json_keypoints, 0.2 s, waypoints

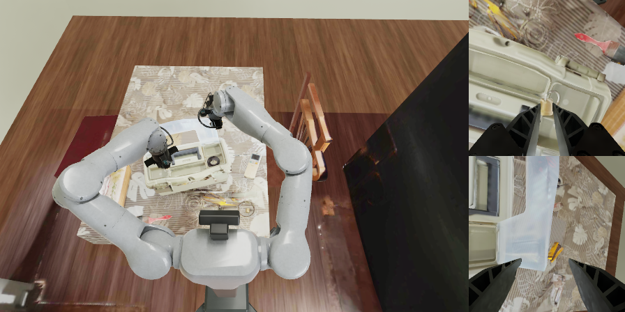R 588 77 337, 40 37 -84, 83 23 50, 54. L 401 265 226, 1 -2 -100, -55 83 -2, 14. Camera -165 -40 1253, 52 0 -86, 1 -100 0
{"right": {"points": [539.3, 32.0, 437.5, 556.9, 68.2, 318.6, 618.3, 85.2, 355.7]}, "left": {"points": [399.6, 266.7, 346.0, 391.9, 278.8, 225.6, 410.7, 250.6, 226.4]}}

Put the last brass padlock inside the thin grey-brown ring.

{"right": {"points": [539.2, 32.1, 437.5, 556.6, 68.2, 318.4, 618.5, 85.3, 355.9]}, "left": {"points": [359.6, 148.4, 349.4, 356.7, 155.0, 229.2, 365.4, 137.0, 229.6]}}
